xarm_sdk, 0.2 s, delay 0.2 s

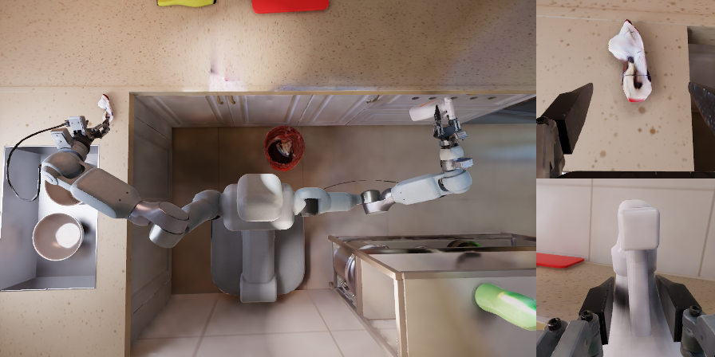R 358 -711 940, 97 22 14, 20 -97 14, 36. L 335 606 894, 70 7 -71, 9 -100 0, 75. Camera 20 8 1942, 8 -4 -100, -3 -100 4
right.set_servo_cartesian([357.6, -710.5, 940.2, 45.6, -78.7, 146.9])
right.set_gripper_position(299)
left.set_servo_cartesian([335.3, 605.8, 894.2, -180.0, -44.9, 5.3])
left.set_gripper_position(629)

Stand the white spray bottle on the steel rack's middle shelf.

right.set_servo_cartesian([328.8, -753.8, 904.5, 50.7, -78.8, 130.5])
right.set_gripper_position(0)
left.set_servo_cartesian([335.2, 605.8, 893.9, -179.9, -44.9, 5.2])
left.set_gripper_position(623)
